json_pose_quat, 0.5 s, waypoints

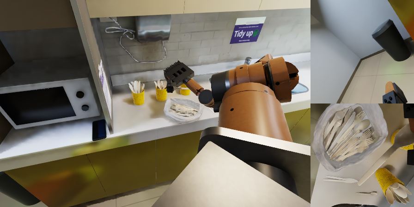R 614 -713 172, 22 -20 -95, -61 73 -30, 5, tips -96 -85 137, -81 -94 139, -50 -97 129, -37 -90 43, -19 -109 34. L 565 510 -243, 86 31 -41, 31 -95 -8, 151, tips -95 46 167, -183 208 116, -160 232 110, -37 91 43, -18 109 35. Base. Head -45 38. Camera 77 -41 686, 56 -55 -61, -71 -71 -1
{"right": {"position": [0.614, -0.713, 0.172], "rotation": [0.069, -0.339, 0.929, -0.134], "gripper": 0.005, "thumb": [-0.096, -0.085, 0.137], "index": [-0.081, -0.094, 0.139], "middle": [-0.050, -0.097, 0.129], "ring": [-0.037, -0.090, 0.043], "little": [-0.019, -0.109, 0.034]}, "left": {"position": [0.565, 0.510, -0.243], "rotation": [0.118, -0.833, -0.110, -0.529], "gripper": 0.151, "thumb": [-0.095, 0.046, 0.167], "index": [-0.183, 0.208, 0.116], "middle": [-0.160, 0.232, 0.110], "ring": [-0.037, 0.091, 0.043], "little": [-0.018, 0.109, 0.035]}, "base": [0.000, 0.000, 0.000], "head": [-0.787, 0.662]}

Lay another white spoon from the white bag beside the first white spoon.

{"right": {"position": [0.621, -0.832, 0.234], "rotation": [0.101, -0.142, 0.979, -0.103], "gripper": 0.004, "index": [-0.082, -0.094, 0.140], "ring": [-0.037, -0.090, 0.044]}, "left": {"rotation": [0.118, -0.833, -0.110, -0.530], "thumb": [-0.094, 0.046, 0.167], "middle": [-0.160, 0.232, 0.111], "little": [-0.019, 0.109, 0.034]}, "head": [-0.785, 0.661]}
